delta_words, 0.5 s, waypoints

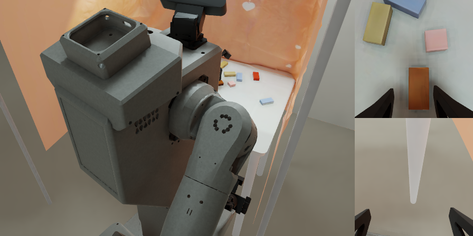R 241 1104 750, 40 61 68, 86 0 -51, 89. L 192 867 1272, 45 88 15, 29 2 -96, 45. Base. Head 22 52. Camera 912, 0 67 74, 100 0 0

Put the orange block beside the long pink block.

R right 1 down 1 tipaway 0 close 1 L right 8 down 15 tipnear 1 cw 1 open 1
